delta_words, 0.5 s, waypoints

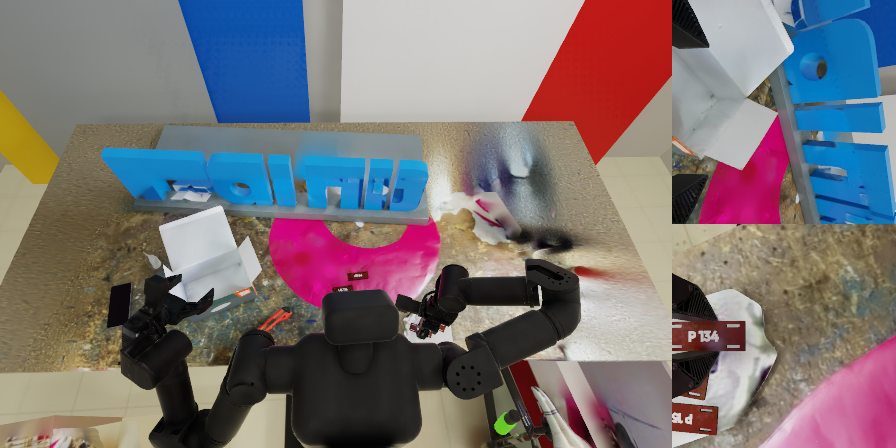R 315 1293 327, -1 100 1, 35 0 94, 27. L -396 1021 397, 29 57 77, 92 4 -38, 103. Camera 1326, 1 86 51, 100 -1 0

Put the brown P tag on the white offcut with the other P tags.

R right 1 down 11 near 2 tipnear 1 open 11
